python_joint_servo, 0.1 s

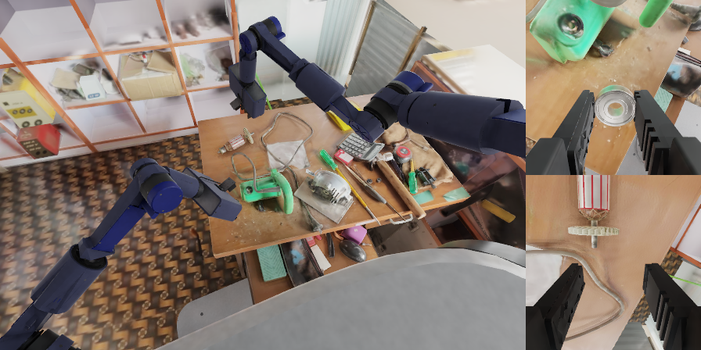R joints -31 86 59 -45 23 86 -83, 687 -231 165, 24 -2 -97, 95 21 23, 34. L joints 48 103 -33 -82 -41 83 -2, 369 -78 150, 4 -52 -85, -92 -36 18, 21. Base. Head -22 56. Camera 43 -29 765, 52 -21 -83, -38 -93 0
right.servo_j([-0.542, 1.509, 1.031, -0.793, 0.395, 1.496, -1.449])
right.gripper.move(0.034)
left.servo_j([0.843, 1.797, -0.568, -1.424, -0.711, 1.451, -0.034])
left.gripper.move(0.021)
base.move(0.000, 0.000, 0.000)
head.move(-0.384, 0.979)

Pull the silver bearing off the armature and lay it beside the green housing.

left.servo_j([0.807, 1.799, -0.410, -1.252, -0.662, 1.378, -0.181])
left.gripper.move(0.000)
head.move(-0.384, 0.977)
